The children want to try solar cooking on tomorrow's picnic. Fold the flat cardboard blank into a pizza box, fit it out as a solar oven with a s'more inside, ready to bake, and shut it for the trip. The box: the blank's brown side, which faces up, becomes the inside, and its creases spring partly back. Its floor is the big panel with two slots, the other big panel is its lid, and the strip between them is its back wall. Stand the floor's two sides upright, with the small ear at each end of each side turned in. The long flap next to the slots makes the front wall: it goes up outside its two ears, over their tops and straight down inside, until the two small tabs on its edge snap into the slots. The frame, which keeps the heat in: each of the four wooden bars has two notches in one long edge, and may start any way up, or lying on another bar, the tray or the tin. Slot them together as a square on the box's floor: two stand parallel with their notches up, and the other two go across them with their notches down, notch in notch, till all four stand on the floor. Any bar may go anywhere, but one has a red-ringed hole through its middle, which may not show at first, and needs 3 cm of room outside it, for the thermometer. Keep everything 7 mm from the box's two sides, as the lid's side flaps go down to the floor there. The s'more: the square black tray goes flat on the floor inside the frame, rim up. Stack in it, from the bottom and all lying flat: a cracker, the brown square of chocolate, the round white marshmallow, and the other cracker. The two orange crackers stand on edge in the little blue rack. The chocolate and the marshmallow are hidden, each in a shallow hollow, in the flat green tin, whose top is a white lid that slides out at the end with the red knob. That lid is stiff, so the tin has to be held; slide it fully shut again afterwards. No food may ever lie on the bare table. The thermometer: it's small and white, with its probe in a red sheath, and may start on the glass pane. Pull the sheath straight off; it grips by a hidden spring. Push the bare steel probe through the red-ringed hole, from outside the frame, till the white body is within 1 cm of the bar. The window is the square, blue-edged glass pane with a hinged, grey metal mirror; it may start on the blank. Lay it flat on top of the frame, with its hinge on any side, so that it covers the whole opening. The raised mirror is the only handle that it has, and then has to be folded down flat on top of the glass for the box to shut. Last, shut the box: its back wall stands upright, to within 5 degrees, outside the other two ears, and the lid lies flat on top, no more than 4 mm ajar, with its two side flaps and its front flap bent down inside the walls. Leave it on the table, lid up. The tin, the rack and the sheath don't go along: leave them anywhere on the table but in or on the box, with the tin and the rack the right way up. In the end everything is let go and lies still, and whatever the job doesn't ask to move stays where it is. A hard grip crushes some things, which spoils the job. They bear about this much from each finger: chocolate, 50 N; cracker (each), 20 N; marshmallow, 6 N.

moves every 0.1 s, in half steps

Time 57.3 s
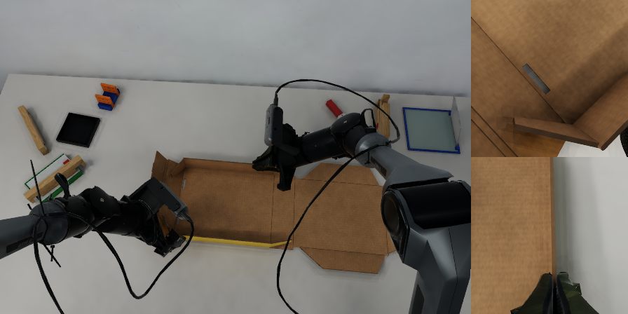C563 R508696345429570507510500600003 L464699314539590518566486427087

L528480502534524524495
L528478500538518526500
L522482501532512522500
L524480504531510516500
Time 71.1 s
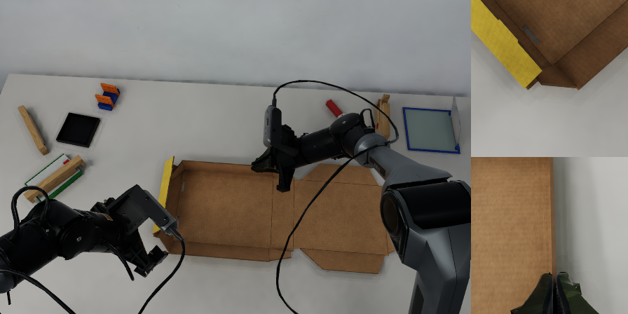C563 R508696345429570505508501600003 L457679302526594521570496429098

L500548502
L502564504
L504570506
L505570508
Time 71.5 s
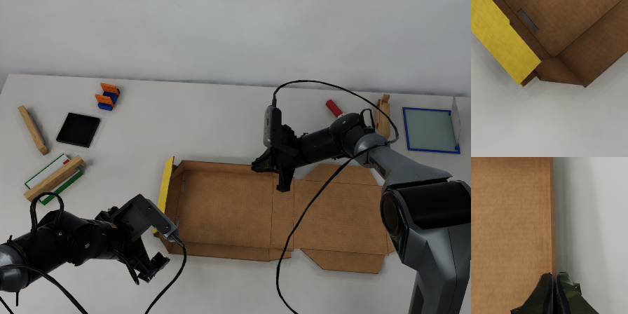C563 R508696345429570505508501600003 L456689301526594520571495430098

L505572510
L515562511
L525554514
L528536528506498496500
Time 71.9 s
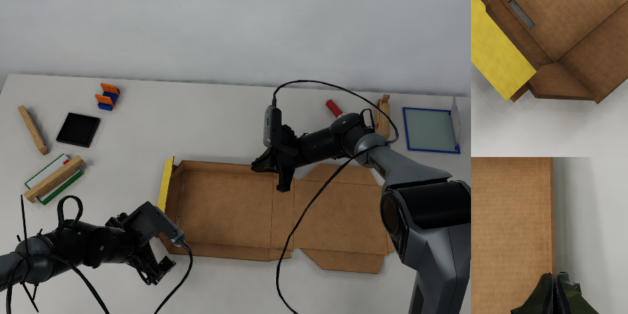C563 R508696345429570505508501600003 L458698302527594520572495430098

L525524540508496493500
L517508545505496490500
L513498549503494488500
L509494540503496490500
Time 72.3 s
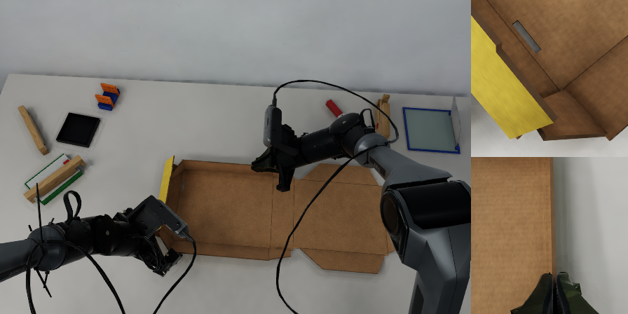C563 R508696345429570506509501600003 L460701306531593521573491432098

L508494536501496488500
L508492538501496486500
R500500496 L509490540503498486500
R500500494 L509490540503500490500
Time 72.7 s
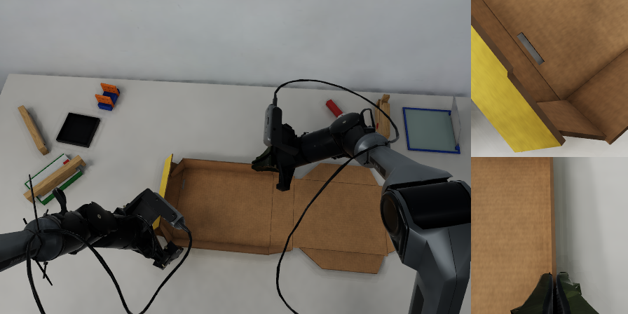C563 R508696345429570506510501600003 L460700309537591520573486433098

R498500494 L508492538501502492500
R498500494 L506494536500504494500
R500500496 L506494534500504494500
R500500496 L504494530
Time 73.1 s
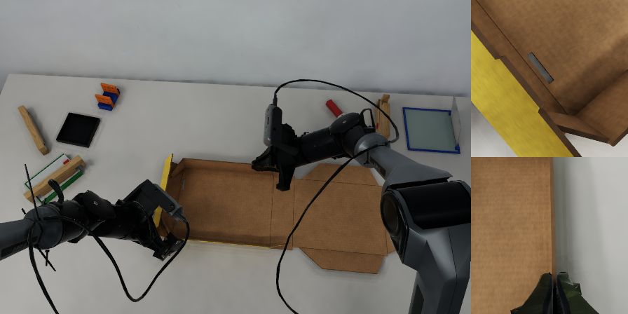C563 R508696345429570506510501600003 L461700313541590518571482432098

R500500496 L504496524
R498500496 L503496520
R500500496 L503496518
L503498518
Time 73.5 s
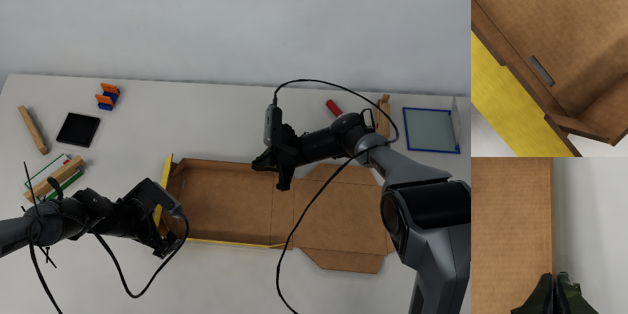C563 R508696345429570506510501600003 L461699313541589518570481432098

L503498518
R498500496 L501498516
L501498510
L501498508
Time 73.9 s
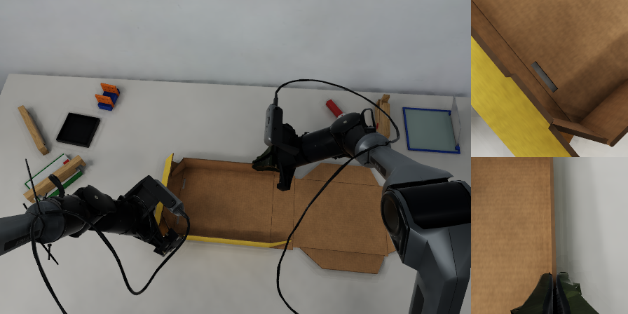C563 R508696345429570507510501599003 L462699315542589518570481431098

L500498504
hold
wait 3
L510494501506512506491
L522490499513524511491
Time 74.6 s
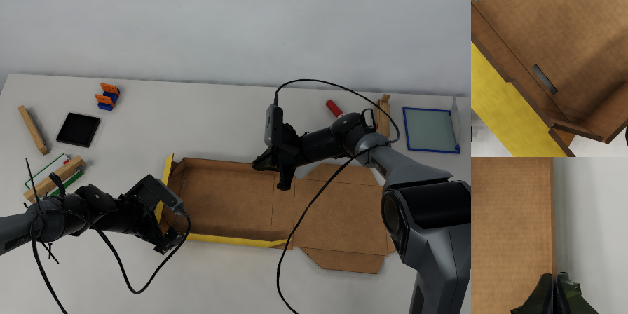C563 R508696346429570507510501599003 L462699315541589518569482430095

L530490496519526517491
L530490494521522519495
L528488494521516515500
L522488495515512509500
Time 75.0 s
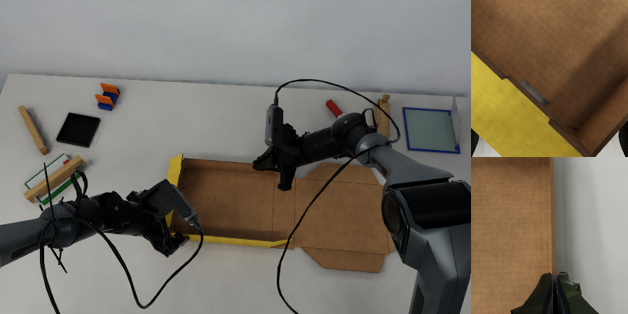C563 R509696345429570507509500600003 L466698315535591522562495422086

L524490494512510505500
L524490496510508503500
L526488496510508503500
L526488498510508503500
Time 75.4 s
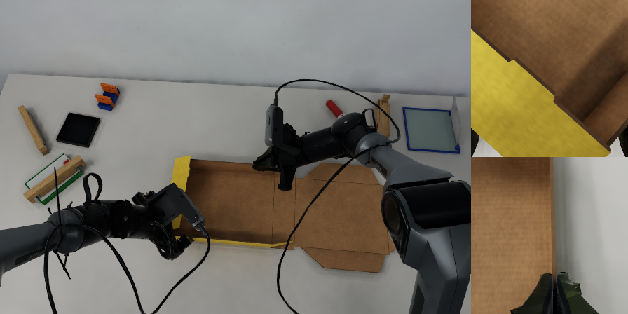C563 R509696345429570506509500600003 L468698314532592524560499420086

L526488500512506503500
L524488502512506503500
L518490503510504501500
L514490503508506499500
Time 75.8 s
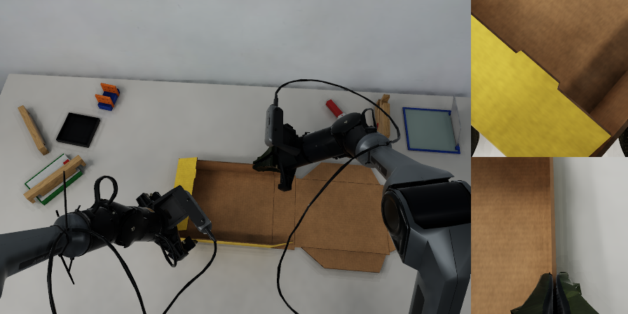C563 R509696345429570506509500600003 L470698313530592526560503420086

L512490505508506497500
L512490505508506497500
L512490505508506497500
L512492503506504498500
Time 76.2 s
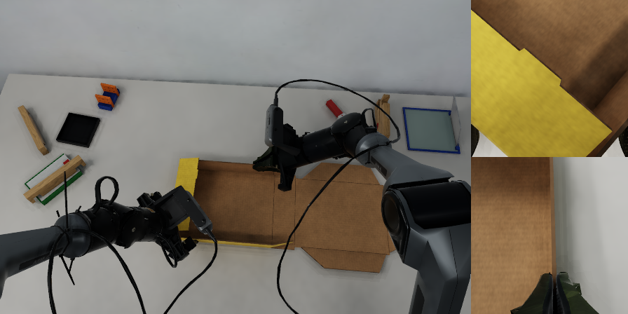C563 R509696345429570506509500600003 L470697313530592526559504420086

L508492503506504498500
L506494504
L504494504
L502496502
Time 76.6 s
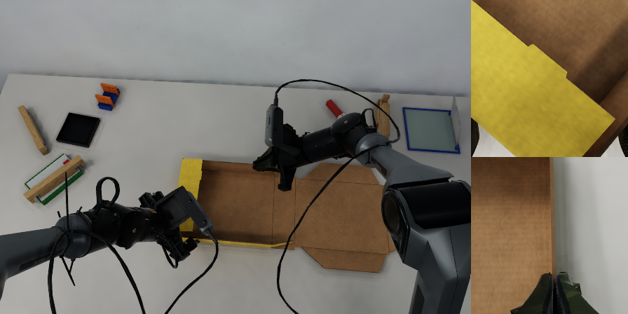C563 R509696345429570506509500600003 L471697313531591527558504419086

L502496502
L502496502
L506492500491496493511
L510486495481490485511
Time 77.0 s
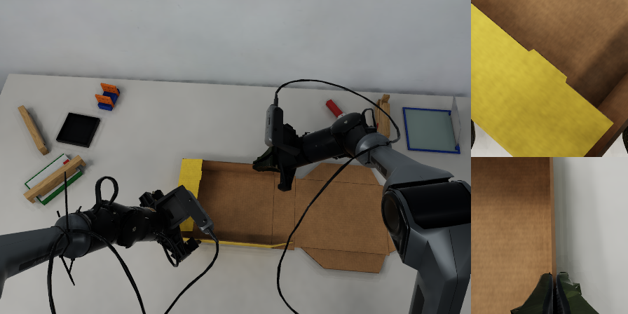C563 R509696345429570506509500600003 L472697313532591527559504419091

L508482497472488478506
L504480496464488474500
L504480496462488470500
L506480496460488471500
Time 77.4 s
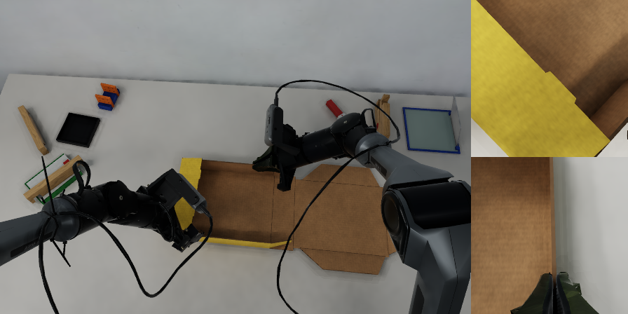C563 R508696345429570506510502599003 L473692317544588519566483426097

L504486494460488471494
R502500502 L499496486456488471494
R504500504 L491508481454486469480
R504500504 L489514485454484467483
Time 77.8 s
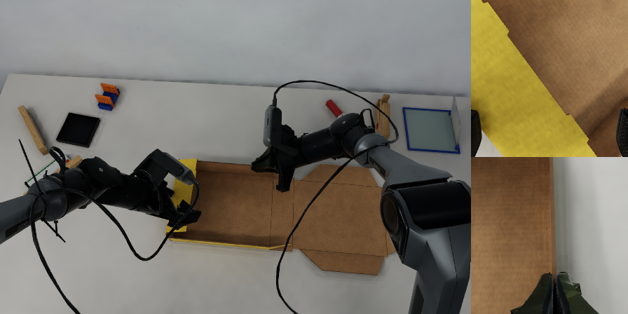C563 R508696345429570505509502600003 L471689322556582514569464437079

R504500504 L489520485462484474474
R504500504 L491524483469484482481
R504500504 L493532480482484497473
R504500504 L492536476490484507481
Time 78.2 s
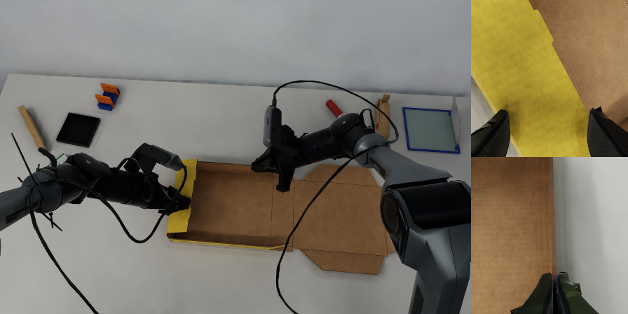C563 R508696344429570505509502600003 L469690326559579516573457448044

R504500504 L492538474489476517487
R504500504 L496534470485470521495
R504500504 L494530470481466523500
R504500504 L490530471482464525500
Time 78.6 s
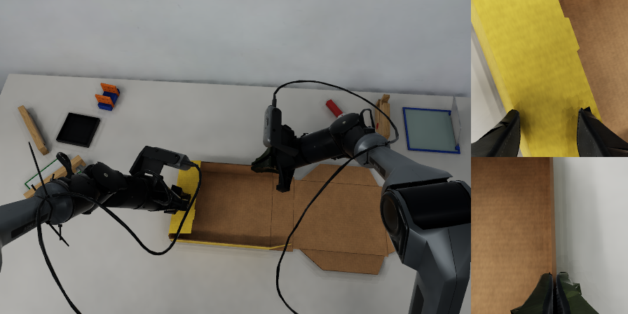C563 R508696344429570505509501600003 L469692327546585527586466461035

R504500504 L490530469480468525500
R502500504 L490530471480470525500
L488530469480470527500
L486532469478470530500
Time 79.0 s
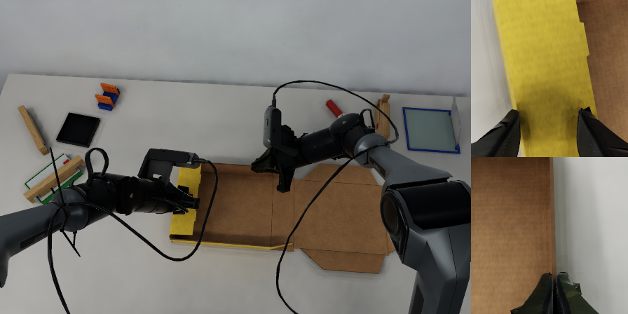C563 R508696344429570505508501600003 L469692326531590531594476477035

L484534471478470532495
L480536473478468534495
L478542473482476537490
R502500504 L474546474487484539492
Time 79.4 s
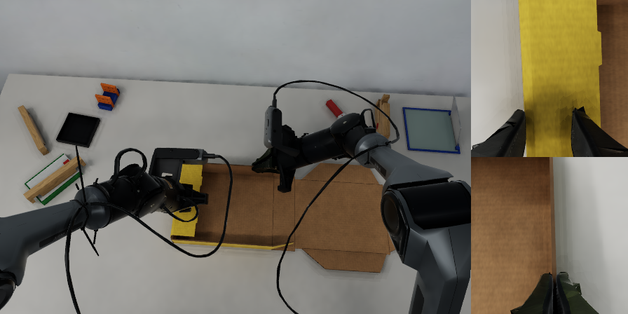C563 R508696344429570505507500600003 L469692326514594531599489490027

R500500504 L476546472488492533495
L476548472487494523500
L474550474487496517500
L474550474487496515500
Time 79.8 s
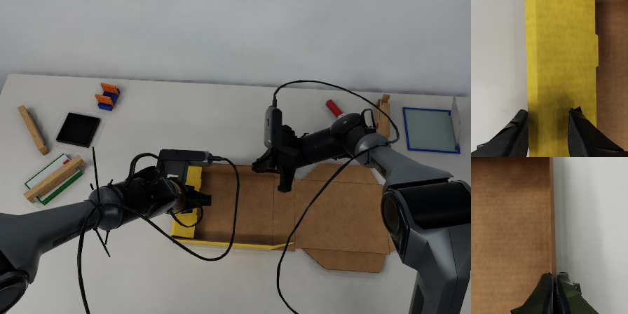C563 R508696344429570505507500600003 L469694326507595531600495492025

L470548474487496513494
L468548474487496513494
L470546474487498513500
L472544474487498511500
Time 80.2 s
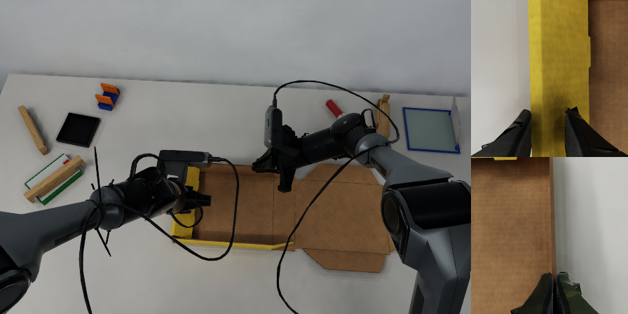C563 R508696344429570505507501600003 L468694326506595531600496492021

L472544474487498511500
L472544474487496511500
L472544472487496511500
L472544472487496511500
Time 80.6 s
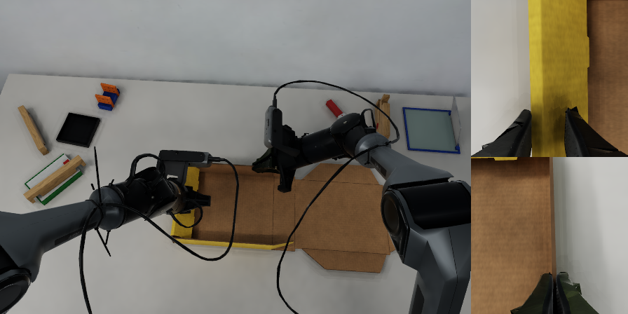C563 R508696344429570505508501600003 L468695326507595531600496492021

L472542472487496513500
L472542472487496513500
L472542472487496513500
L472542472487496513500
L472542472487496513480
L472542472487496513480
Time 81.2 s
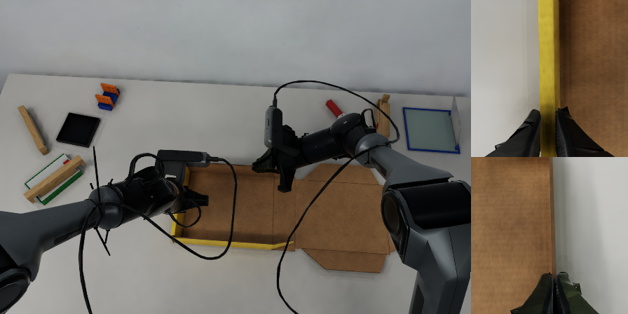C563 R508696344429570505508501600003 L467695326505595531600497493010

L480542471487498509491
L482542471487498509491
L482542471489498509491
L482540471489498509491
L482540471487498509491
L482542471487498509491
L482542471489498509491
L482542471489498509491
L482542471487498509491
L482542471487498509491
L482540471489498509491
L482542471489498509514
L482542471487498509509
